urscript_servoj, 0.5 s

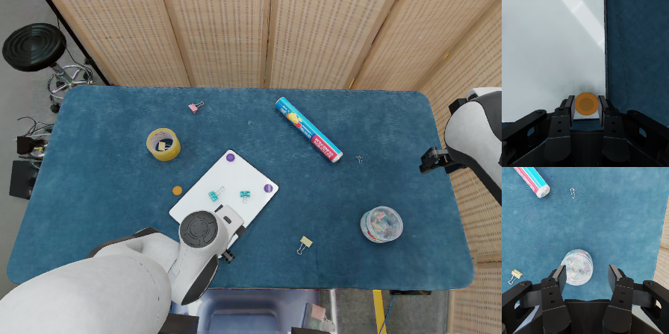R joints 11 -1 -28 -122 -1 120 -68, 513 -402 291, 0 0 -100, 13 -99 0, 50. L joints -33 7 7 -165 -5 172 -28, 313 105 34, 0 0 -100, -61 -79 -1, 28. Camera 245 5 861, 37 3 -93, 10 -99 1
servoj([0.1995, -0.0254, -0.4862, -2.1270, -0.0163, 2.1022, -1.1876]) # right
rq_move(105) # right
servoj([-0.5803, 0.1233, 0.1154, -2.8777, -0.0947, 3.0007, -0.4944]) # left
rq_move(172) # left

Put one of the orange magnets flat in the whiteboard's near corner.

rq_move(104) # right
servoj([-0.5800, 0.1241, 0.1139, -2.8796, -0.0971, 3.0027, -0.4958]) # left
rq_move(100) # left
